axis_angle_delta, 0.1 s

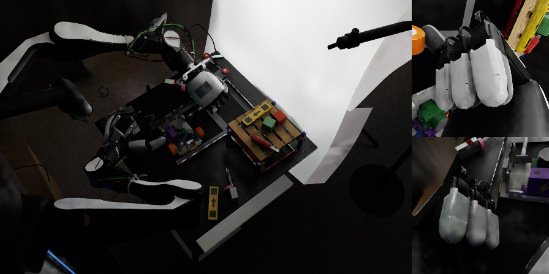R 345 64 67, 81 -39 -43, -29 -92 26, 87, tips 32 127 72, 34 14 80, 23 74 6, 39 72 -7, 54 70 -20. L 554 44 37, -5 5 -100, -7 -100 -5, 32, tips 36 -102 74, 36 -44 77, 19 -74 13, 34 -73 -1, 48 -73 -14. Camera 27 -540 1142, 33 39 -86, 76 -65 0

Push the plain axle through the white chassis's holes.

right position: 0.0 0.0 0.0; gripper: 9.3; thumb: 0.0 0.0 0.0; index: 0.0 0.0 0.0
left position: -0.6 0.1 -0.1; rotation: 0.12 0.99 -0.12 0.4; gripper: 1.0; thumb: 0.0 0.0 0.0; index: 0.0 0.0 0.0; ring: 0.0 0.0 0.0
